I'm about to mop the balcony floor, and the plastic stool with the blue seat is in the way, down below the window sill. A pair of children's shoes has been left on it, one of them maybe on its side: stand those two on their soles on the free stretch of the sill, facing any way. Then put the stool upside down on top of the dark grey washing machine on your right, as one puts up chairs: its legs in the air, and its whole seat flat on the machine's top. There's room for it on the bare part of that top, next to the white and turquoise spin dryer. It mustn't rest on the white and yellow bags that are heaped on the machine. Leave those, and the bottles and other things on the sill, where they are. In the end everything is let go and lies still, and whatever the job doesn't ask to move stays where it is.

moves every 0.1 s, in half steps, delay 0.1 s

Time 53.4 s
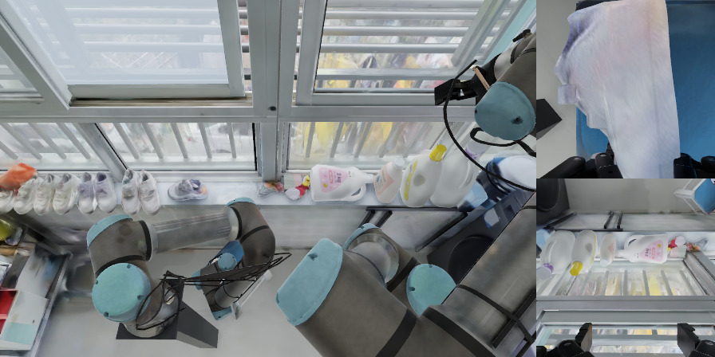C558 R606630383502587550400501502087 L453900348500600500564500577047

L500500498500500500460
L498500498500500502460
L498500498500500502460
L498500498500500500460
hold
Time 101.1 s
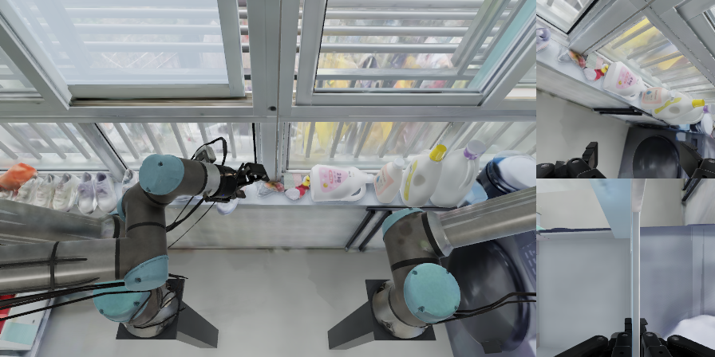C558 R786724321500600493500507600007 L491680357556575535573436522083

R508534513492500499536
R506522509494500501536
R503514504498500500536
R500506502498500500536
R498506500500500500528
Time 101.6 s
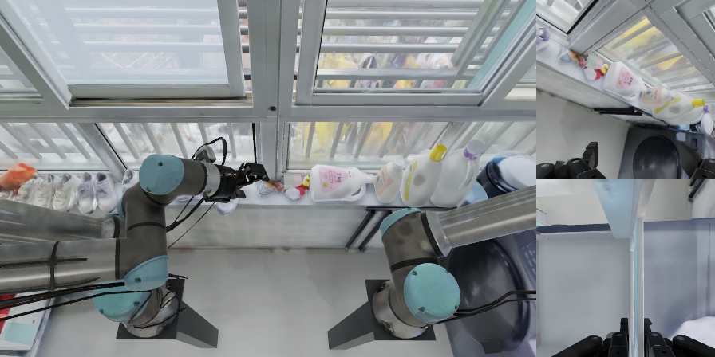C558 R787728323500599489500511599023 L491680357556575535573436522083

R498506500500500500513
R498506500
R498504500
hold
hold
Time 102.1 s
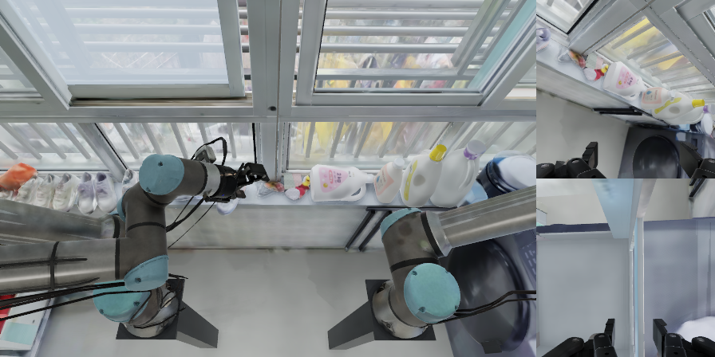C558 R787729323500599489500511599043 L491680357556575535573436522083

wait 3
R500488502
R499476504
R499464506
R501452508
R502446510
R502444510
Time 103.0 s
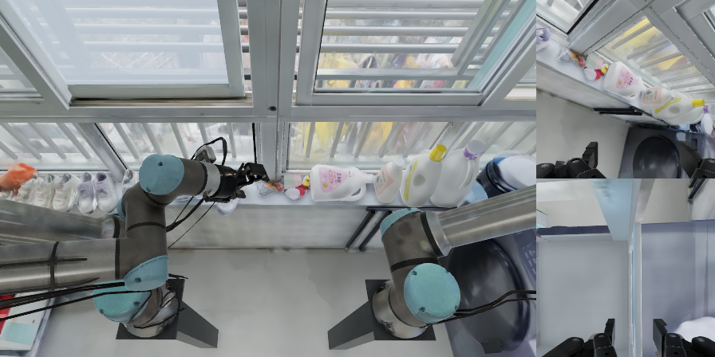C558 R786727323500599489500511599043 L491680357556575535573436522083

R502444510
R502444510
R501452508
R501452508
R501452508
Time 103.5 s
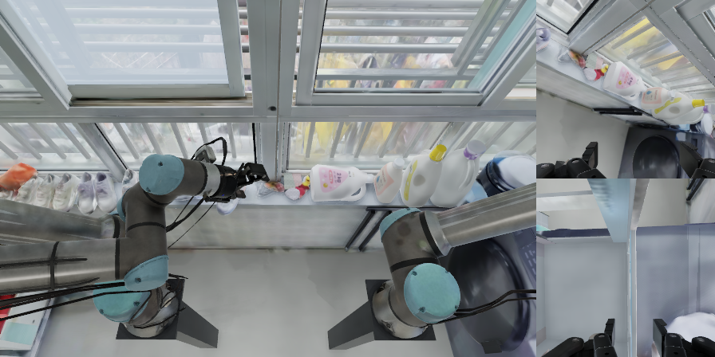C558 R786720325500599489500511599043 L491680357556575535573436522083

R501450508
R502448510
R502446510
R502444510
R502444510
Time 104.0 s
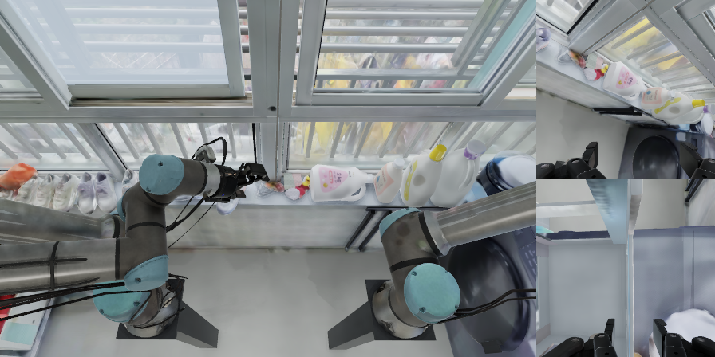C558 R787713326500599489500511599043 L491680357556575535573436522083

R502444510
R501452508
R501464506
R501474504
R502484502
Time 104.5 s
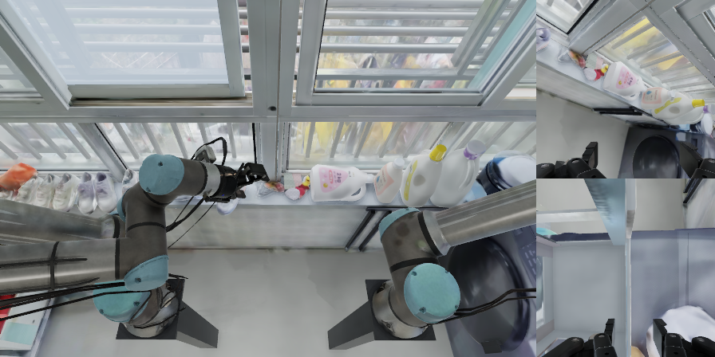C558 R787707327500599489500511599043 L491680357556575535573436522083

R502488500
R502492500
R500496500
hold
hold
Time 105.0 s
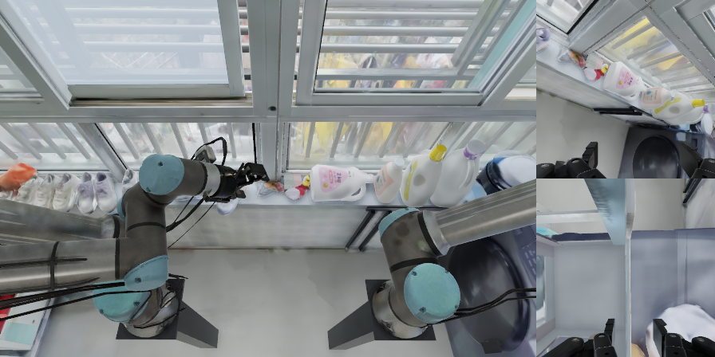C558 R787705327500599489500511599043 L491680357556575535573436522083

hold
hold
hold
hold
hold
hold
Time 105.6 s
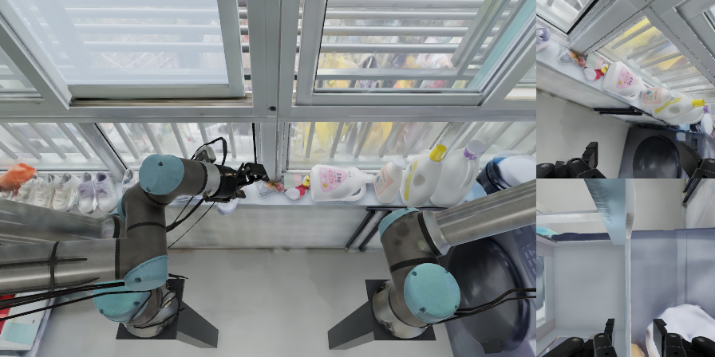C558 R787705327500599489500511599043 L491680357556575535573436522083

hold
hold
hold
hold
hold
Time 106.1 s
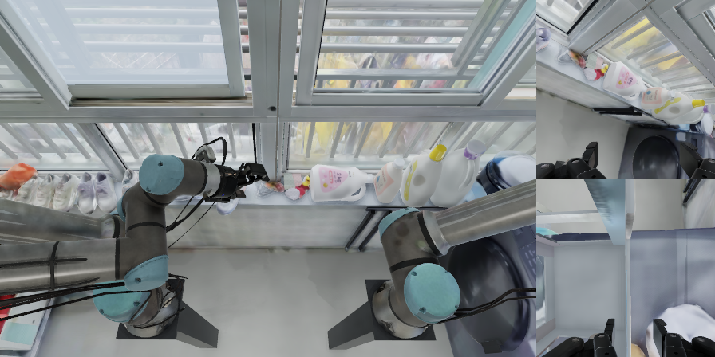C558 R787705327500599489500511599043 L491680357556575535573436522083

hold
hold
hold
hold
hold
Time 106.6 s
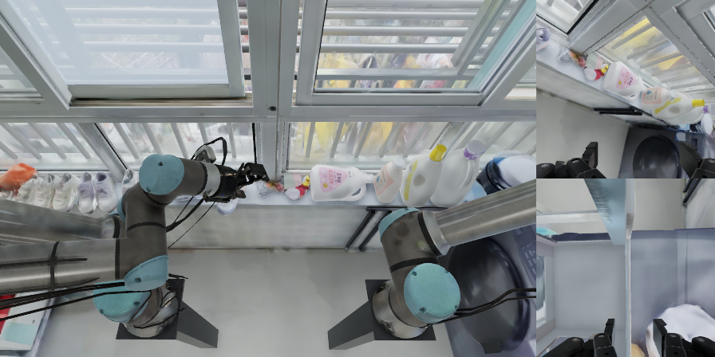C558 R787705327500599489500511599043 L491680357556575535573436522083

done
